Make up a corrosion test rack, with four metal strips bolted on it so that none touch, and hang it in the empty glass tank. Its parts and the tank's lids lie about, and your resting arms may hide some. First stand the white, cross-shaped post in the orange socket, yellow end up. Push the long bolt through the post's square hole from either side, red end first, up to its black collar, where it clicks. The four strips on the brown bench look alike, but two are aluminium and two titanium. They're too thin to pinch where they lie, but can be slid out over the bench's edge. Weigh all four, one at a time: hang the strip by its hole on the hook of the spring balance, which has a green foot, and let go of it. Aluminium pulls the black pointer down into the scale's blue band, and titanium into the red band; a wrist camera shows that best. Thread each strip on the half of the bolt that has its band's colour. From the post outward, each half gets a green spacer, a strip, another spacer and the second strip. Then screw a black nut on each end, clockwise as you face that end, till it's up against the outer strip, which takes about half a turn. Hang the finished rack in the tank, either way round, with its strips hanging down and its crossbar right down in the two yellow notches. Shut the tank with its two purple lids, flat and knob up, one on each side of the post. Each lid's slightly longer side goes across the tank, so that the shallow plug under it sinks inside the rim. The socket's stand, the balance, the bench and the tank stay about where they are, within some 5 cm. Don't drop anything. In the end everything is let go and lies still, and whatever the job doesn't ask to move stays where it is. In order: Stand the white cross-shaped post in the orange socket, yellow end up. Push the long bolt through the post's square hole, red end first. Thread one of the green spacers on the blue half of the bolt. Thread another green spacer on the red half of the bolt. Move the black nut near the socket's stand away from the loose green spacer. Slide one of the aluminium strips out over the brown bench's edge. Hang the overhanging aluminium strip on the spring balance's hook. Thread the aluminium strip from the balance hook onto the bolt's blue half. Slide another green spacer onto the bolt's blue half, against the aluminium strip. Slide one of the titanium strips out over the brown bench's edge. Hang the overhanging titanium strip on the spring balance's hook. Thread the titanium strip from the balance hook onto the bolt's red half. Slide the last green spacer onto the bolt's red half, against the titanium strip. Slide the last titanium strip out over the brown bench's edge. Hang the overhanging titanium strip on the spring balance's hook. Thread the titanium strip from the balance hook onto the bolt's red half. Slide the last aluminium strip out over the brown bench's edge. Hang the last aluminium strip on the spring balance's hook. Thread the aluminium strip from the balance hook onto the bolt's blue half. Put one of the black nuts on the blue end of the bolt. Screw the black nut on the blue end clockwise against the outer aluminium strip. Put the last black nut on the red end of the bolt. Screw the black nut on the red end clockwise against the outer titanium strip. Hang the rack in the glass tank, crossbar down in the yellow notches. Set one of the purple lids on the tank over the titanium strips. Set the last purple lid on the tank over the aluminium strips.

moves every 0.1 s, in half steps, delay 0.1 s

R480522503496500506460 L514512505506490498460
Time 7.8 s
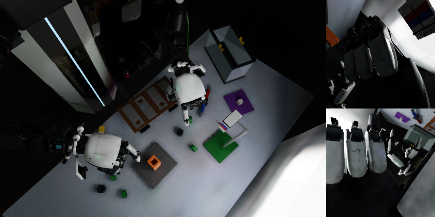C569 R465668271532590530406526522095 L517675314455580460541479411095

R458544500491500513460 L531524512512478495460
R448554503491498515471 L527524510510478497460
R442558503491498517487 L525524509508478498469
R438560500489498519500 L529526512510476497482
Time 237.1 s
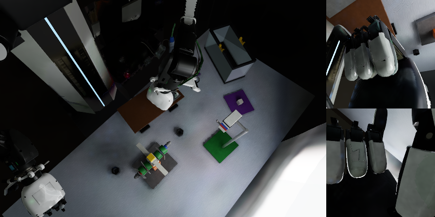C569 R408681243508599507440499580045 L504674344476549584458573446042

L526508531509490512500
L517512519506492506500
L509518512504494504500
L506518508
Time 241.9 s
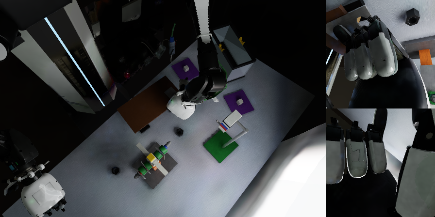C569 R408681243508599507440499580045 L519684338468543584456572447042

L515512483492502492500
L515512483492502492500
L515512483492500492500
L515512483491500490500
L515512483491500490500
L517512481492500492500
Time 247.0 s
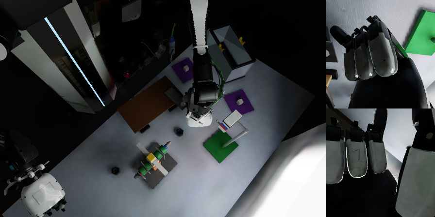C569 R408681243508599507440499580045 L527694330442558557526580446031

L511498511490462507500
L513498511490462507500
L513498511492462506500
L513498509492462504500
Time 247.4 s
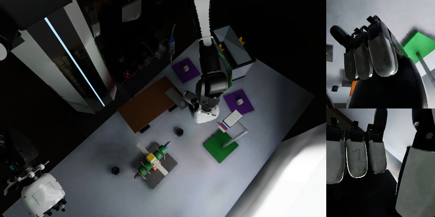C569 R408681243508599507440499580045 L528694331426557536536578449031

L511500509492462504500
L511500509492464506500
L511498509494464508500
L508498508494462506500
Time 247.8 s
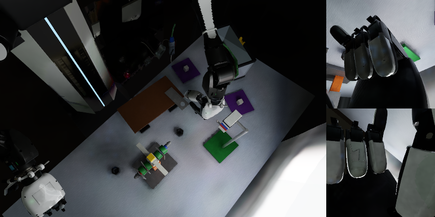C569 R408681243508599507440499580045 L529694331418555515544578455031

L510498507494462506500
L513498509494464506500
L508498508494462506500
L508498508496462506500
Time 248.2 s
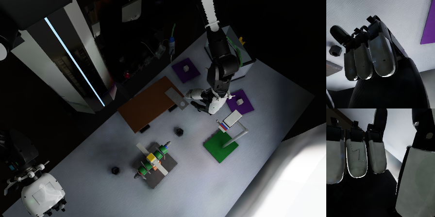C569 R408681243508599507440499580045 L530694331414550489551579465031

L507498510496464506500
L507498510496464506500
L504498508498464506500
L504498508498464506500
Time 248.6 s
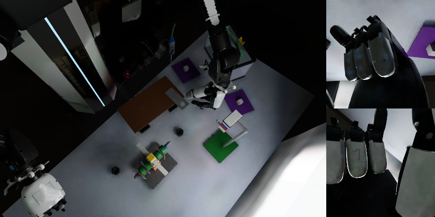C569 R408681243508599507440499580045 L531694331419545462555581479031

L498498506498464506500
L494498504500464508500
L472498500500476506500
L452498495500484504500
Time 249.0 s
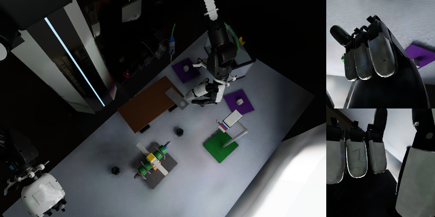C569 R408681243508599507440499580045 L530694331428541443555583491031

L460496496
L462498498
L463498492
L474498495
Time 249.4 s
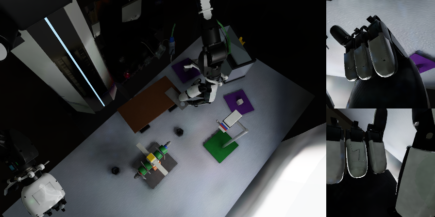C569 R408681243508599507440499580045 L523694330432541440554584495031

L484496497498502502471
L494498500500502500471
L498498500500500500484
hold
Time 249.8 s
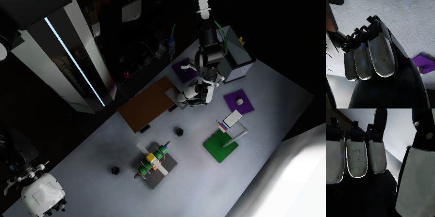C569 R408681243508599507440499580045 L520693329431539440553584494007

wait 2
L504490496
L508482492
L509468487
L513458487
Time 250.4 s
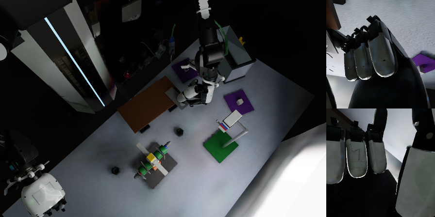C569 R408681243508599507440499580045 L520691328430540441553585494004

L514470491
L508488496
hold
hold
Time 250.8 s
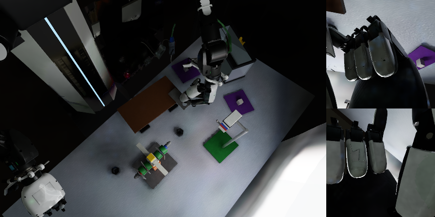C569 R408681243508599507440499580045 L522687327430539440553584493001

hold
L509488489490488503500
L517478479480476507500
L525472475474470507500
L529474478474468505500
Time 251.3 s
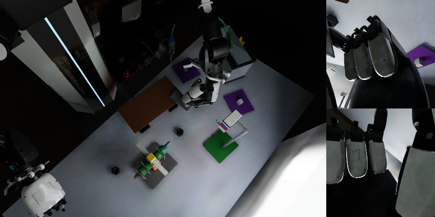C569 R408681243508599507440499580045 L524684324436532430552585492001

L529476474472474500500
L529478474468478494500
L527484474465486488500
L523490479467494482500
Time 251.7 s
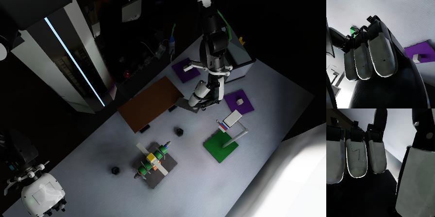C569 R408681243508599507440499580045 L530680318450517415555582483001

L521494479469502478500
L515496481469506476500
L513498485469508476500
L509500487471510478500
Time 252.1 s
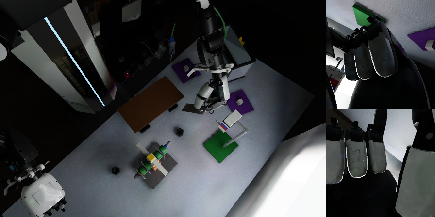C569 R408681243508599507440499580045 L535678315450506413567566466001

L507500488471512476500
L511498487469510476500
L511498489469510478500
L510498491469510478500
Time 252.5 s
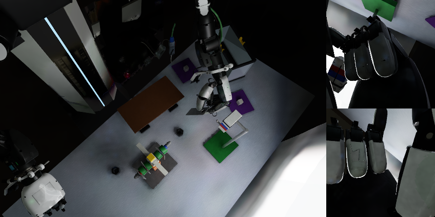C569 R408681243508599507440499580045 L536678313444497417573546449001

L510498493469508476500
L510498493469504476500
L512498493467502478500
L512498493467502478500
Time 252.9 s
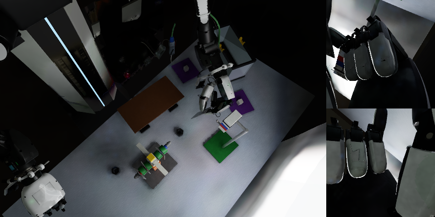C569 R408681243508599507440499580045 L539677311438491422576520438001

L515500487469500476500
L519500483469498478500
L513500487479498487500
L509504487492498494500
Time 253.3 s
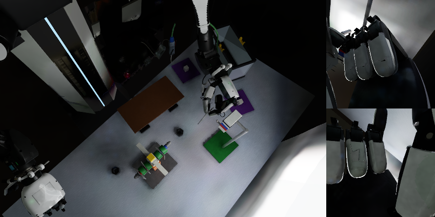C569 R408681243508599507440499580045 L542676309436485425577494436001

L509502485
L513500485496498498500
L513496485
L511498485
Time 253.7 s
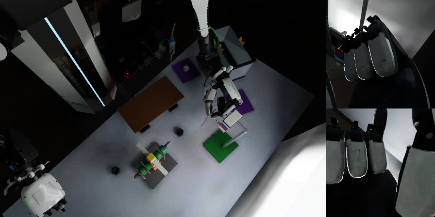C569 R408681243508599507440499580045 L544677307436486424577492437001

L509498485
L509498487496498498500
L506496492
L502496494
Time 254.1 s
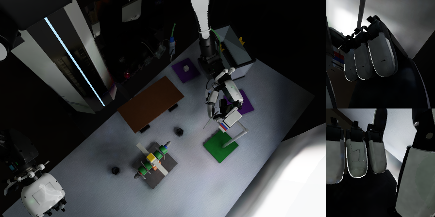C569 R408681243508599507440499580045 L546677305436485424577491437001

L502496496
L502496498
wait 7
L502498496502502504500
L506498492504502508500
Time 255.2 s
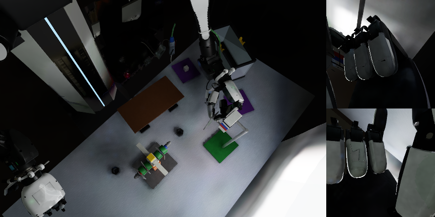C569 R408681243508599507440499580045 L546676305437484424577491437001

L513498483504502506500
L521500477
L525500475
L521502475
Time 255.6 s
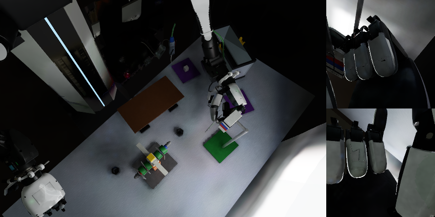C569 R408681243508599507440499580045 L549676301436483425577494436001

L511506485
L504508494
L500516500
L498522502
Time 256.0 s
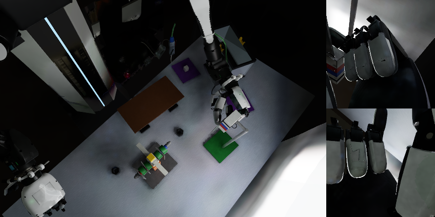C569 R408681243508599507440499580045 L551677299437484425577494437001

L496524502
L496518502
L498516502
L500516504
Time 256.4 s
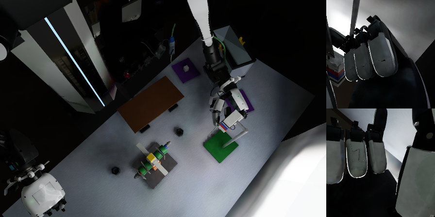C569 R408681243508599507440499580045 L550679298436483425577494436001

L500520504
L498520504
L498516504
L500510502
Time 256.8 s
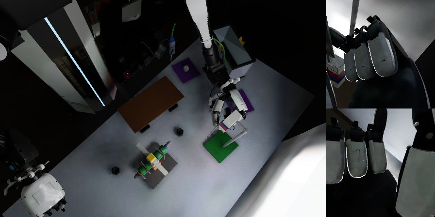C569 R408681243508599507440499580045 L550682299436483425577494436001

L500506502
L500504502
L500504502
L500504502
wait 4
L500500502500500500530
L500500500500500500530
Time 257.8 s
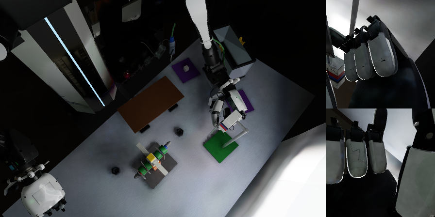C569 R408681243508599507440499580045 L550683299436483425577494436003

L500500500500500498524
L500498500500500498515
L500500500500500500510
L500498500500500500507
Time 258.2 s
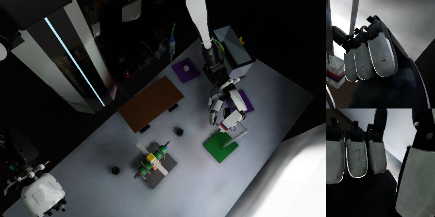C569 R408681243508599507440499580045 L550683299436483425577494436022

L500500500500500500506
L500500500500500500505
L500500500500500500505
L515492519500500500505
L530486538500500500505
L535498550513494489511
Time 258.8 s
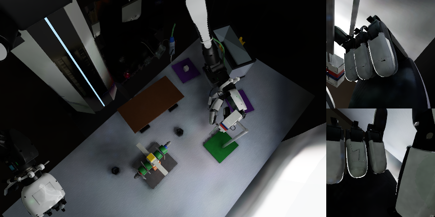C569 R408681243508599507440499580045 L551682302436482425577496436023

L533506550523488479511
L512508539527498478509
L496512530529508480507
L491514525529514478506
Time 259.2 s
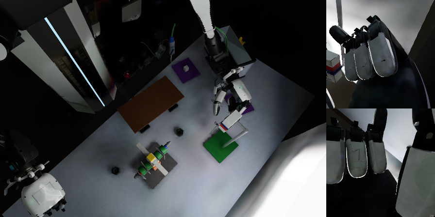C569 R408681243508599507440499580045 L555685310437506423577494436029

L487514521527516478505
L487514521527516476505
L487512519525516477505
L483512519525518479505
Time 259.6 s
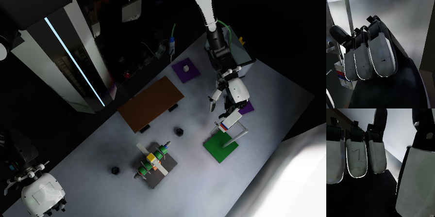C569 R408681243508599507440499580045 L552690315431532435567495426029

L481514517525520479505
L479514515523520479505
L477514513523520479505
L475516513523522479505
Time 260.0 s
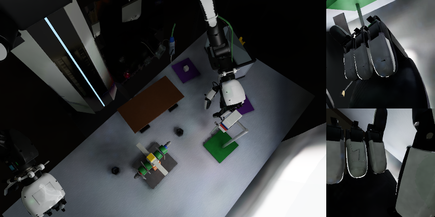C569 R408681243508599507440499580045 L548694318430554453555499416029

L473516514521522479505
L475514511519522477505
L473514512519524479505
L473512510519524479505
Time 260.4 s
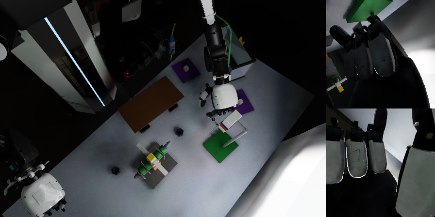C569 R408681243508599507440499580045 L544698321434569471542503409029

L476514509517524477505
L476512509515526477505
L476512509517526477505
L478510505515526477505
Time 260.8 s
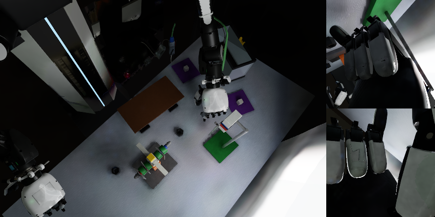C569 R408681243508599507440499580045 L539701324445584495523510403030

L480508503515526477500
L484508503515526477500
L484506501513526475500
L486506499512524473500
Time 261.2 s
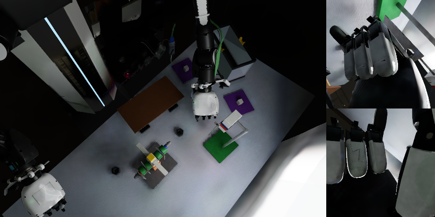C569 R408681243508599507440499580045 L538703325460591511509516402030

L484506495512524473500
L485502487512522473500
L487500481510522471500
L488498473510518467500
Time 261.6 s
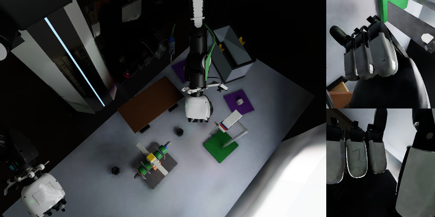C569 R408681243508599507440499580045 L537703324486596526497526403030

L488498469510514467500
L488498463508510465500
L490498461506508464500
L490496459504506462500
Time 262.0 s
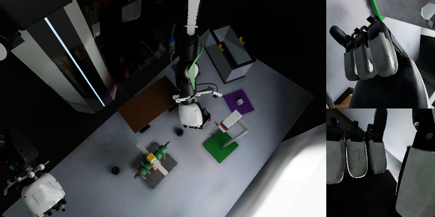C569 R408681243508599507440499580045 L538702318513594532498533406030

L488496459502504462500
L486496457500502462500
L485496455496502464500
L483494455494500464500
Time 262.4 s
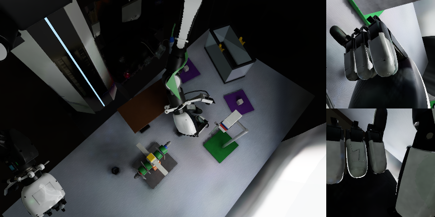C569 R408681243508599507440499580045 L538700311539587532506532405030

L488492457492498462500
L490492459488494465500
L490490459486494465500
L494488460484490467500
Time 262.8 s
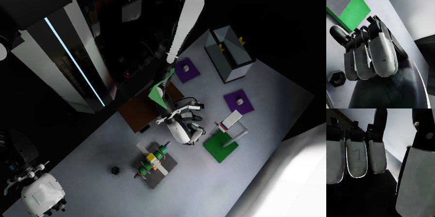C569 R408681243508599507440499580045 L538696302560576526516521404030

L496488464482488469500
L508484467478484471500
L516484471477480475500
L511492483487488485500
